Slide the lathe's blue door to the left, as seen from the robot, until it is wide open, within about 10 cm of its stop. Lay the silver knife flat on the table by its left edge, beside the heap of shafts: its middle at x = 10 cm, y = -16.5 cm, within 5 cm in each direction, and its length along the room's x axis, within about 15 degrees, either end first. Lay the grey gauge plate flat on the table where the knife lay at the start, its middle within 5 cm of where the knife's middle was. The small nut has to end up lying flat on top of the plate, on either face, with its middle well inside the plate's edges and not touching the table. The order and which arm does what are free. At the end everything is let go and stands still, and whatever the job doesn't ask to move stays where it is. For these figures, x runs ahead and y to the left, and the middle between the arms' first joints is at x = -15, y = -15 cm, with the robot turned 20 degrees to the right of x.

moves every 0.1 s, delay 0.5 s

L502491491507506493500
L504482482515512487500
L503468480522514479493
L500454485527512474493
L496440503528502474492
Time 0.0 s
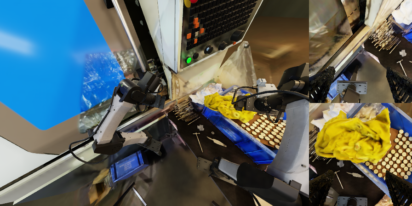C551 R594609312515590541594500465094 L485608336520586547592500461094

L495432516528494475500
L492425529526486478495
L484416533527481477500
L474411534527476479500
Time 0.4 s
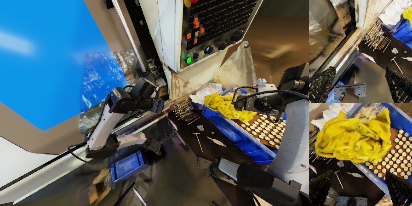C551 R594609312515590541594500465094 L484602328541573554585491449088

L473413533526476482500
L475421536524476486495
L474428540522475488495
L485447540517482493500
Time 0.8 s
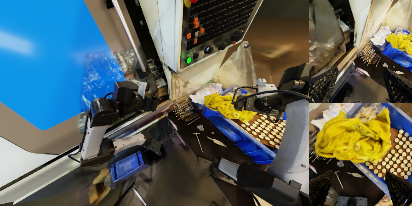C551 R594609312515590541594500465094 L481585332548550572587483454081

L496461538513489496500
L506473536510496498500
L509477536509498499500
L510478535509499499500
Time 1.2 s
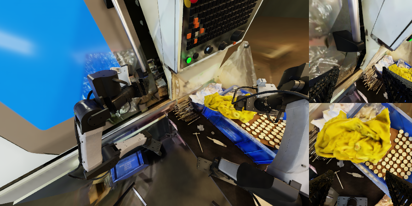C551 R594609312515590541594500465094 L472564343531527591594477475077

L510479535509499499500
L508480523508500498500
L504480512508501498500
L502480503508501498500
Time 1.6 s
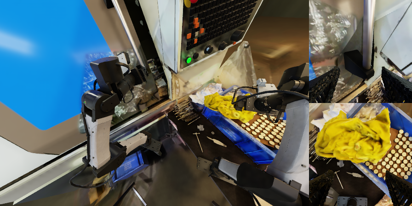C551 R594609312515590541594500465094 L471559355519523595596477487077

L500479499508501498500
L499479498508501498500
L499479498508501498500
L499479498508501498500
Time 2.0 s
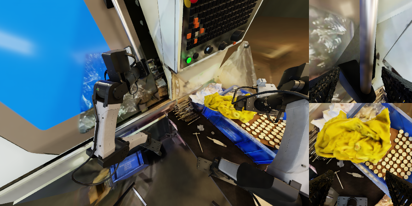C551 R594609312515590541594500465094 L474560365517524595597479488077

L499479498508501498500
L499479498508501498500
L499479498508501497500
L500481497507501498500
L500486497506501498500
L500490497504501499500
L500492497503501499500
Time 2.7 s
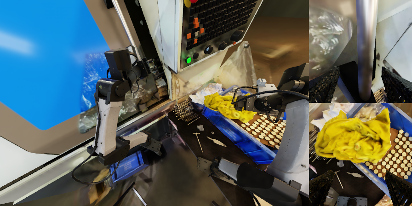C551 R594609312515590541594500465094 L474559366517524596597479488077

L500493497
L499493497
L499493497
L499494497
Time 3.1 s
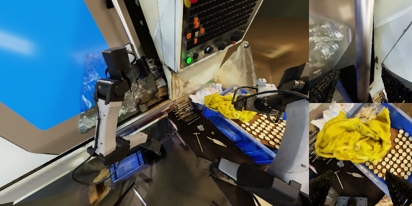C551 R594609312515590541594500465094 L474556366518519596597478487077

L499494497
L499494497
L499494497
L499494497
L499494497
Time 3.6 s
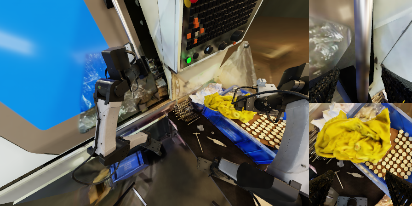C551 R594609312515590541594500465094 L474556366518519596596478486077

L499494498
L499495498
L499496498
L500497499
L500498499
L500498499
L502498502501500499495
L504499504501501499495
L504499504501501499492
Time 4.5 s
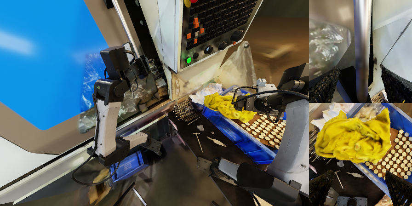C551 R594609312515590541594500465094 L474555365519518597596478486077

L504500504500501500492
L504502504500500500492
L503503504499500500492
L503503504499500500492
L502504504499500500492
L503503504499500500492
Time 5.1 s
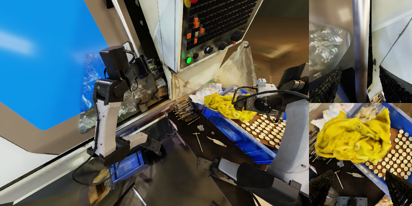C551 R594609312515590541594500465094 L474554365519516597596477485066

L503504504499500500492
L503504503499500500492
L503504504499500500492
L503504504499500500492
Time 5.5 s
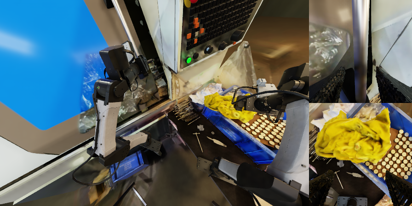C551 R594609312515590541594500465094 L474554366519516597596477485055

L502504504499500500492
L503504503499500500492
L503505503499500501492
L503505503499500501492
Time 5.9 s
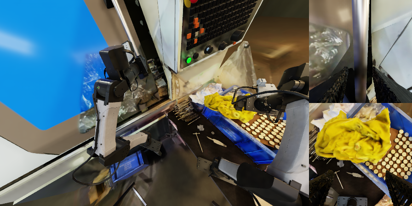C551 R594609312515590541594500465094 L474554366519516597596477485043

L502505504499500500492
L502505504498500500492
L502505503498500501492
L503506503498500501492
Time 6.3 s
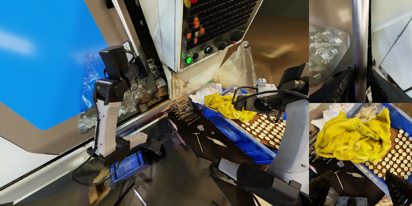C551 R594609312515590541594500465094 L474554366519516597596477485031

L503506503498500501492
L502506503498500501495
L502506504498499501495
L491506498498497502506
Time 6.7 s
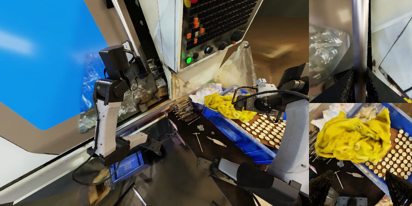C551 R594609312515590541594500465094 L474553366519515597596477484020

L481506493498495502500
L468506486499491504500
L456506479499487506500
L434506468499477510500
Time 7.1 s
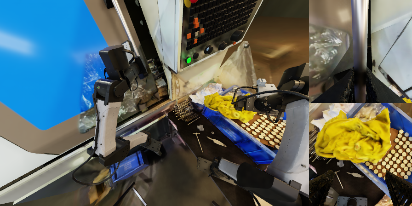C551 R594609312515590541594500465094 L474553366519515597596477484020

L413506458499468513500
L397506450498457518500
L385506444497448522500
L380506442495440525500
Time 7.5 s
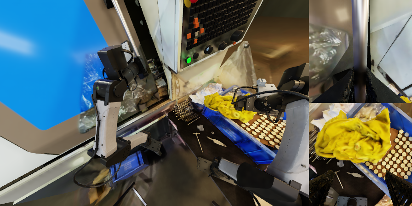C551 R594609312515590541594500465094 L474553365524515596595475481020

L383506444492437526500
L389507448489438526500
L398506450487443524500
L406506453485449519500
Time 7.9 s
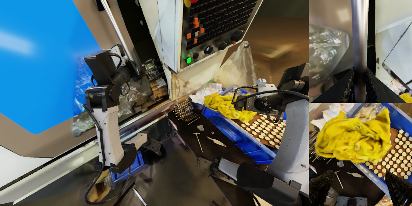C551 R594609312515590541594500465094 L460553358514515598597479489020

L411507456484454516500
L413507457485459511500
L412507457486462509500
L416508460488467506500
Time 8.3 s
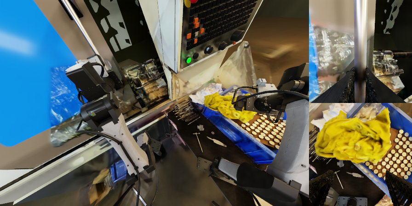C551 R594609312515590541594500465094 L431553343461513591592500540020

L418508461489470504500
L422508463491474503500
L426508465492477502500
L429508467493479501500
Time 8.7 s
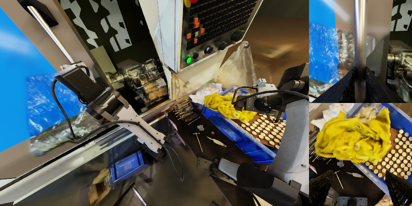C551 R594609312515590541594500465094 L410552332429514569570518569020

L431507468494481501500
L443508474495484500500
L454508479496487500500
L463507484497489500500
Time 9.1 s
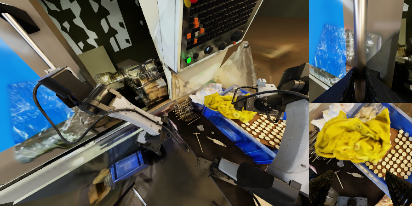C551 R594609312515590541594500465094 L395552324418515555557525578020

L471507488497491500500
L475508490498492499500
L477508491498493499500
L477508491498493499500
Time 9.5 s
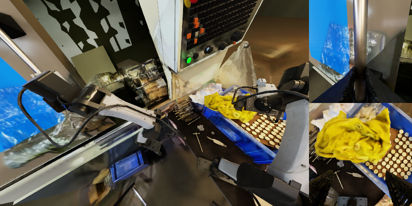C551 R594609312515590541594500465094 L385553319413515547549528582020

L477508491498493499500
R490511488499513500494 L483506494498495499525
R480523476499527501494 L490503496499497500525
R471529465499539500490 L499503497500499499540
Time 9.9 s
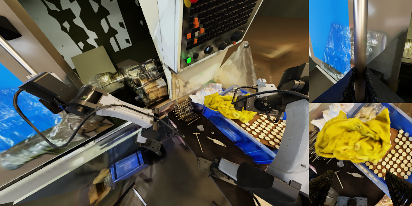C551 R594609312515590541594500465094 L383553318412515545548529583020

R473523461502546498493 L509502498501501499533
R482523464503552496490 L521502493500499498520
R488529466503555496493 L533502490500498498500
R493535471501556499491 L538506485499496496500
R497536473501557501494 L539509481498495495500
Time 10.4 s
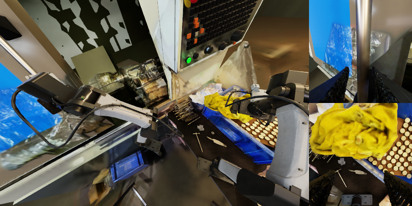C551 R587618307517593532588501453085 L381553318411515544547530583056

R502537476501557504492 L527514471496487494500
R502540480501555505494 L515518463495480492500
R503544487500552507492 L508520456494474492500
R503547492501551508495 L501520446494468492500
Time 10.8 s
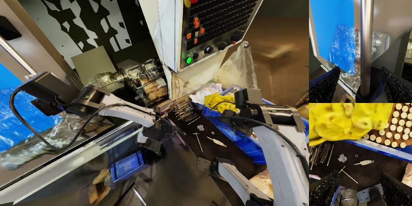C551 R576629298528594521562499421073 L388550314409512540542532585076

R502544497502550509492 L499520457496475492500
R500542498503549510494 L499518472498484493500
R499537499503541509495 L499518485499492493500
R498535499502534508500 L499518492500495493500
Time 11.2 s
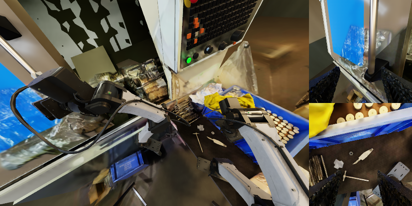C551 R575642293529596504515499401063 L397547304403509524526537589076

R497533499501522506500 L499518494501496493500
R497532499500513504500 L499518495502497493500
R498532498500507502500 L498518496502497493500
R499532498500505501500 L498518497502498493500
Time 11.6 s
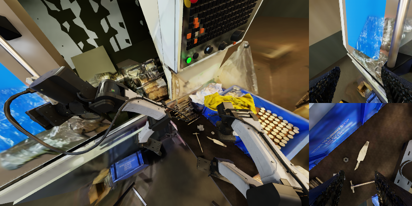C551 R577656294519598493469499405055 L396548294401510506509541591076

R500522498500504500500 L498518497502498493500
R501511498499503500500 L498518496502498493500
R501503498 L498518497502498493500
R500501495 L497518497502498493500
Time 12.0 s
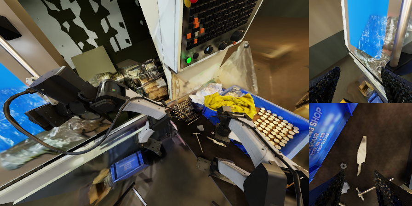C551 R576667294514599492455499411054 L397548294401510504508542591076

R499501493497502501500 L498518497502498493500
R499501492496502501500 L497518497502498493500
R499501491496502501500 L498518497502498493500
R499501491496502501500 L498518497502498493500
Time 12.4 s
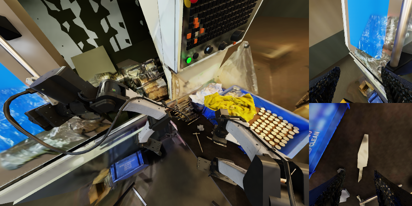C551 R576672295514599494453501412054 L397548293401510503507542591076

R499501491496502501500 L497518497502498493500
R499501491496502501500 L497518497502498492500
R499501490496502501500 L497518497502498492500
R499501490496502501500 L497518497502498493500
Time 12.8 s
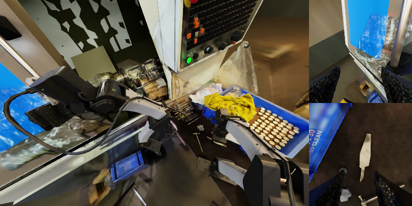C551 R577672296514599495453502412054 L397548293401510503507542591076

R499501490496502501500 L497517497502498493500
R499501490496502501500 L497517497502498493500
R498501490496502501500 L497517497502498493500
R498501491496501501500 L497517497502498493500
R498500492496500501500 L497517497502498493500
R498500492496500501500 L497516497502498494500
R498500492496500501500 L497513497502499495500
R498500492496500501500 L498509498501499496500
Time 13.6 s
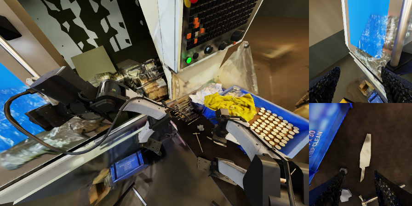C551 R577672295514599495452502412054 L397548293401511503507542591076

R498500493496500501500 L499504500
R498500493497500501500 L499503500
R498500493497500501500 L499502499
R498500493497500501500
